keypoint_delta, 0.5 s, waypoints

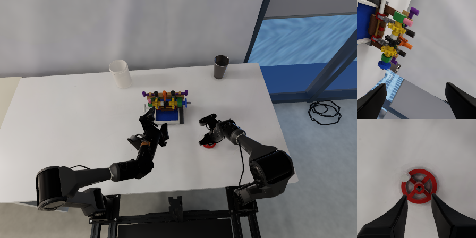R 136 912 401, -12 97 23, 89 0 45, 34. L -100 714 403, 18 22 96, -42 -86 28, 89. Camera 979, -2 87 49, 100 3 0

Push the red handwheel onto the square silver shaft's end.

R500500500496500498504500502 L502509514499498502499507498
